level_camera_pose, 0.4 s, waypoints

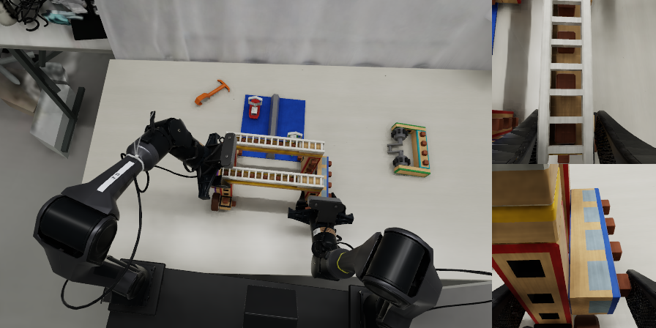R 209 875 282, 7 49 87, 100 1 -9, 74. L -35 793 306, 51 85 -8, -11 -2 -99, 40. Camera 950, 2 92 39, 100 -2 0
R552719320507549587600501491074 L491698326551585492489498401040

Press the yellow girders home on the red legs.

R552719320507549587600501491034 L492697328552585494489500401000
